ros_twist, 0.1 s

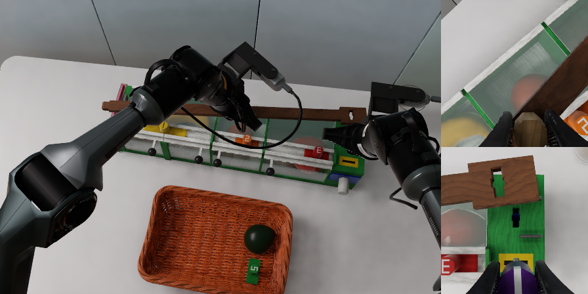R 402 -252 186, 40 -2 -92, -5 -100 0, 22. L 452 -10 179, 29 -23 -93, -65 -76 -1, 18. Camera 20 -35 939, 41 5 -91, 12 -99 0

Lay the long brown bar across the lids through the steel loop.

right_twist: {linear: {x: 0.000, y: 0.000, z: 0.000}, angular: {x: 0.00, y: 0.00, z: 0.00}}
right_gripper: {position: 0.010}
left_twist: {linear: {x: 0.028, y: -0.049, z: -0.072}, angular: {x: -0.01, y: 0.00, z: -0.31}}
left_gripper: {position: 0.004}
